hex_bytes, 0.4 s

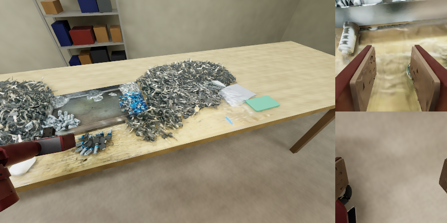R 414 888 -92, 1 99 14, 100 -2 4, 74. L -378 431 312, -17 71 68, 97 1 24, 25. Base. Camera 452, 0 67 74, 100 0 0

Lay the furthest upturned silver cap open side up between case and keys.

8008008008008008000118248067CA7FE7BA805A98800800800
